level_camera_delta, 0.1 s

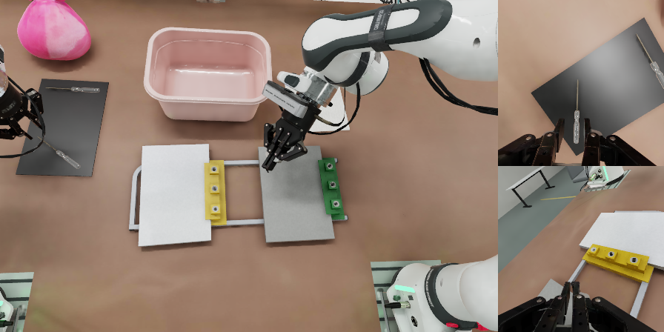R 122 724 298, -43 60 -68, -57 40 71, 5. L -443 742 371, 0 100 0, 56 -1 83, 27. Camera 859, 9 92 37, 99 -10 0

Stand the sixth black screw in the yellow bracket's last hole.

R436508448512482543495 L500500500500500500501
